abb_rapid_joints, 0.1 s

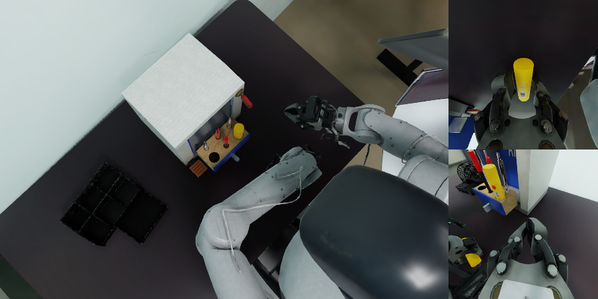R joints -122 -50 100 -117 -59 -20 1, 365 -253 153, 82 51 -27, 53 -85 0, 0. L joints 10 -108 29 -73 13 0 -66, 222 -112 13, 1 8 -100, -99 14 0, 32. Camera 253 126 1334, 14 -13 -98, -70 -71 0
T_ROB_R: MoveAbsJ [-122.4,-50.1,100.0,-117.2,-59.1,-20.5,1.4], vmax, fine, tool0;
T_ROB_R: g_MoveTo 0.0;
T_ROB_L: MoveAbsJ [9.9,-108.2,28.8,-73.2,12.7,0.5,-66.4], vmax, fine, tool0;
T_ROB_L: g_MoveTo 32.4;

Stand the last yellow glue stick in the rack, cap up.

T_ROB_L: MoveAbsJ [8.1,-106.1,27.4,-77.1,12.5,1.6,-66.4], vmax, fine, tool0;
T_ROB_L: g_MoveTo 27.2;
